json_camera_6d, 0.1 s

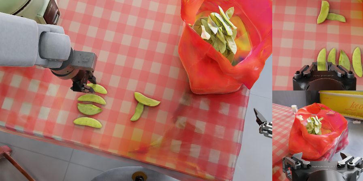R 351 33 868, -22 -60 77, 96 -25 8, 102. L -129 -10 1041, 25 30 92, -18 95 -27, 24. Camera 1021, 0 -27 -96
{"right": {"position": [0.351, 0.033, 0.868], "rotation": [-0.143, -0.759, -0.635, 0.964, -0.251, 0.084], "gripper": 0.102}, "left": {"position": [-0.129, -0.010, 1.041], "rotation": [0.953, 0.098, -0.287, -0.177, 0.948, -0.265], "gripper": 0.024}}

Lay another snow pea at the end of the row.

{"right": {"position": [0.351, 0.033, 0.868], "rotation": [-0.143, -0.759, -0.635, 0.964, -0.251, 0.084], "gripper": 0.102}, "left": {"position": [-0.127, -0.009, 1.048], "rotation": [0.953, 0.100, -0.288, -0.179, 0.949, -0.261], "gripper": 0.021}}
